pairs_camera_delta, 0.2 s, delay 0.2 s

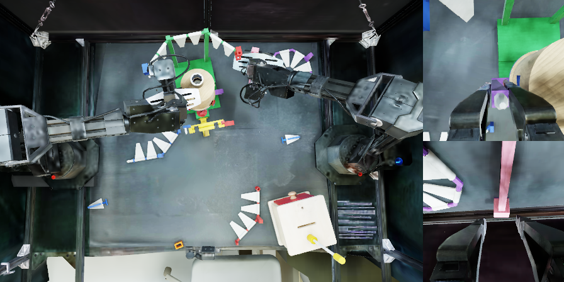R 154 -293 838, 10 -49 87, -99 -15 3, 37. L -119 -142 745, -14 -45 88, 98 -22 4, 14. Camera 857, 2 -9 -100

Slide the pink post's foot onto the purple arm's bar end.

R: position x=-2 y=-4 z=-6 rotation rx=+1.0 ry=-1.1 rz=-0.4 grip=+1 | L: position x=+0 y=+0 z=+0 grip=-1
